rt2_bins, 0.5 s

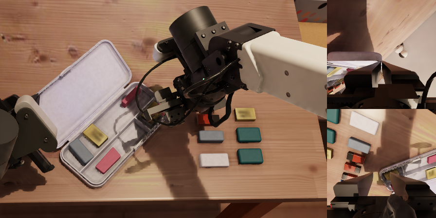R 305 -140 51, 17 11 -98, -40 92 4, 36. L 311 98 74, 84 -28 -46, 53 57 63, 2. Camera -22 4 696, 45 -16 -88, -6 -99 15

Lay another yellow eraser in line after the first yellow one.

0 126 145 139 132 116 152 150 128 128 128 128 128 128 255
